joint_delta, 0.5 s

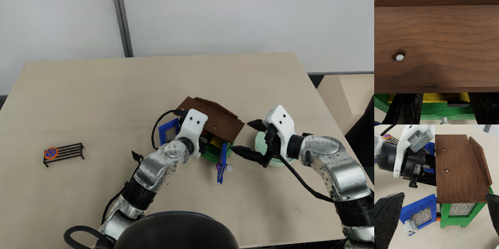R joints -47 -70 10 -1 57 43 47, 351 -145 213, 54 74 -40, 81 -59 0, 81. L joints -63 5 -20 19 -28 48 6, 433 -69 138, 77 -53 -36, -56 -83 0, 39. Camera 19 2 671, 63 -3 -78, -2 -100 2

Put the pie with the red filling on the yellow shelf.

R500500500500500500500501 L497491488551516453484461
